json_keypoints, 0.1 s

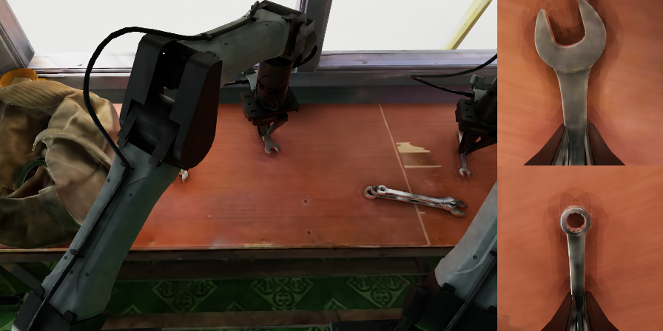R 357 -454 19, -5 3 -100, -35 -94 -1, 7. L 415 -49 18, 6 6 -100, 29 -96 -4, 13. Camera -84 11 554, 60 -4 -80, -4 -100 2
{"right": {"points": [362.7, -457.4, 138.8, 361.9, -441.0, 19.2, 352.5, -466.6, 18.8]}, "left": {"points": [408.3, -56.2, 137.5, 420.1, -65.3, 17.2, 410.5, -33.3, 18.5]}}

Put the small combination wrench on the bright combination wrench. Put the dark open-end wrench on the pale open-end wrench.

{"right": {"points": [358.4, -448.5, 181.7, 358.0, -437.4, 61.8, 354.4, -457.1, 61.6]}, "left": {"points": [403.5, -34.7, 179.5, 416.1, -41.0, 60.0, 411.7, -21.5, 60.1]}}
